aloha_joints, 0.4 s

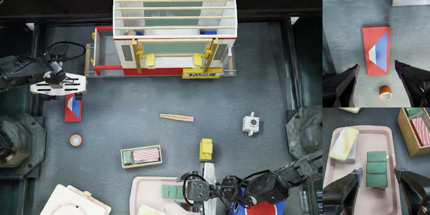R joints 29 13 40 66 -30 -42, -145 -30 58, 4 81 -59, 100 -6 0, 48. L joints 40 -14 50 0 52 -51, 139 297 58, 0 -1 -100, -1 -100 1, 59. Camera -147 20 976, 26 -1 -96, -2 -100 0
[0.695, -0.241, 0.877, 0.001, 0.899, -0.883, 0.99, 0.513, 0.232, 0.693, 1.155, -0.517, -0.735, 0.81]

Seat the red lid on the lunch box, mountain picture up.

[0.659, -0.159, 0.934, 0.008, 0.780, -0.923, 1.00, 0.513, 0.232, 0.693, 1.155, -0.517, -0.735, 0.81]
